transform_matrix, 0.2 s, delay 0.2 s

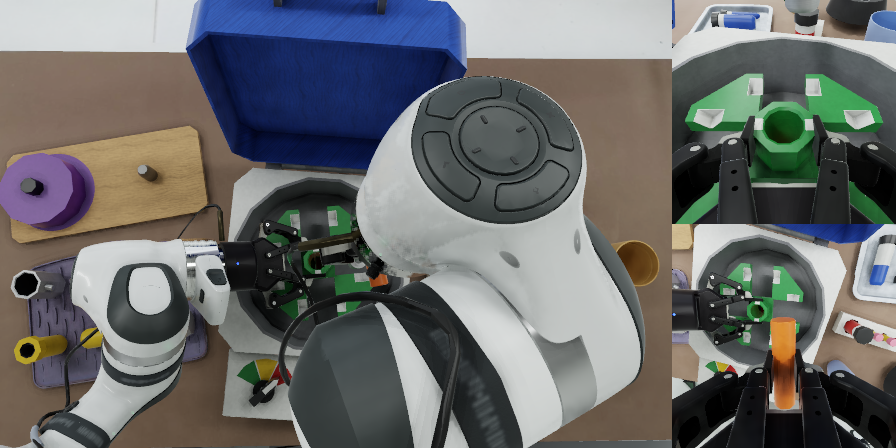R 494 -44 341, -2 5 -100, 18 -98 -5, 21. L 495 27 131, 9 -88 -47, -99 -11 1, 45. Camera 444 9 851, 16 -2 -99, 0 -100 2
right matrix: 0.983 0.185 -0.022 0.494 0.186 -0.981 0.051 -0.044 -0.012 -0.054 -0.998 0.341; gripper: 0.021
left matrix: 0.056 -0.994 0.090 0.495 -0.470 -0.106 -0.876 0.027 0.881 0.007 -0.473 0.131; gripper: 0.045

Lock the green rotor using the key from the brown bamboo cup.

right matrix: 0.993 0.120 -0.013 0.496 0.120 -0.993 -0.002 0.015 -0.013 0.001 -1.000 0.309; gripper: 0.000
left matrix: 0.055 -0.995 0.089 0.495 -0.470 -0.104 -0.877 0.027 0.881 0.007 -0.473 0.131; gripper: 0.005
